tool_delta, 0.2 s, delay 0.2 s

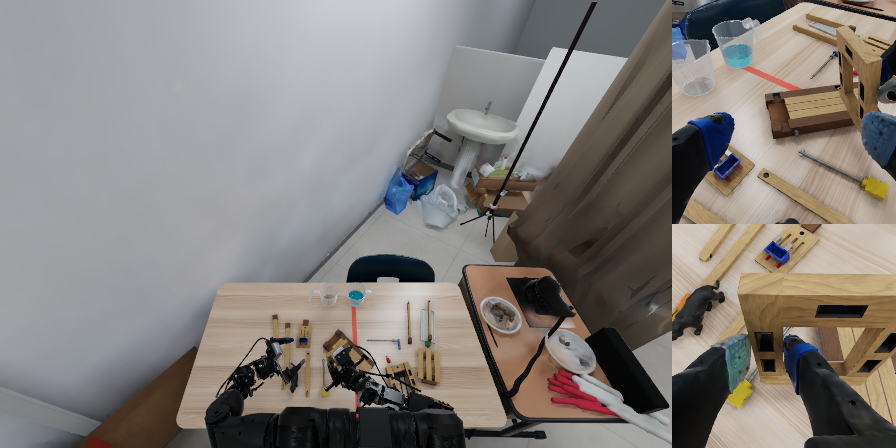R -9 1076 363, -55 59 59, 77 9 63, 20. L -130 1036 393, 82 21 53, 55 -1 -84, 81. Camera 1221, 0 71 71, 100 -1 0

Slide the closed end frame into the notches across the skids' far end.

R488440575508529485480 L500500500500500500499
